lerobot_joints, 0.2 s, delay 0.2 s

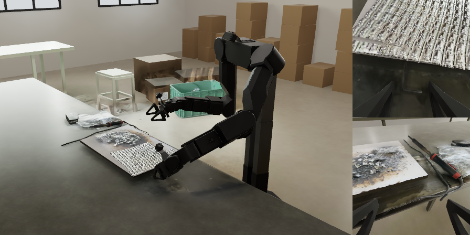R joints 4 5 -2 -106 -4 1 32, 442 -235 85, 93 -1 -36, -1 -100 1, 99. L joints 47 -30 -28 32 4 -68 -5, 559 292 13, 35 -62 -70, -87 -49 0, 50. Camera 991 1683 803, -32 -88 -34, -94 34 0
{"right_j1.pos": 4.5, "right_j2.pos": 4.7, "right_j3.pos": -2.0, "right_j4.pos": -105.6, "right_j5.pos": -4.4, "right_j6.pos": 0.7, "right_j7.pos": 32.1, "right_grip.pos": 99, "left_j1.pos": 47.2, "left_j2.pos": -30.4, "left_j3.pos": -28.5, "left_j4.pos": 32.2, "left_j5.pos": 4.3, "left_j6.pos": -67.9, "left_j7.pos": -4.7, "left_grip.pos": 50}

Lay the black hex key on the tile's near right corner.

{"right_j1.pos": 4.5, "right_j2.pos": 4.7, "right_j3.pos": -2.0, "right_j4.pos": -105.6, "right_j5.pos": -4.4, "right_j6.pos": 0.7, "right_j7.pos": 32.1, "right_grip.pos": 99, "left_j1.pos": 47.2, "left_j2.pos": -30.4, "left_j3.pos": -30.6, "left_j4.pos": 32.7, "left_j5.pos": 6.8, "left_j6.pos": -67.1, "left_j7.pos": -5.4, "left_grip.pos": 50}
